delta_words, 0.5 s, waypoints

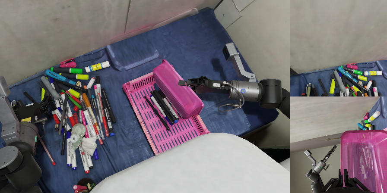R 108 711 299, -99 4 12, 4 100 2, 2. L -317 694 243, -21 61 76, 96 -3 29, 70. Camera 906, 0 94 34, 100 0 0

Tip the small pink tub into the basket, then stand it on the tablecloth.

R right 48 down 13 away 19 tipaway 22 ccw 3 tipright 26 close 2
